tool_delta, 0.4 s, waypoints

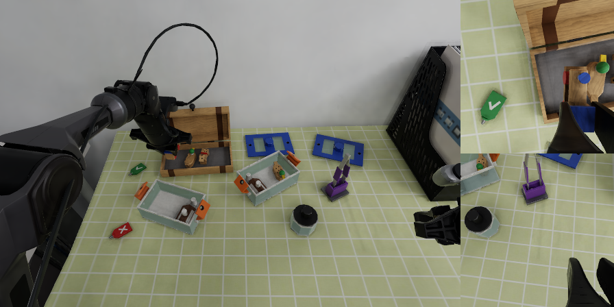R 321 403 212, -5 82 57, 100 0 9, 21. L -174 486 462, 4 96 28, 99 0 -14, 22. Camera 567, -2 74 67, 100 3 0

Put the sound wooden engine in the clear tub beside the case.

R500500500500500500500 L448499460498499511495
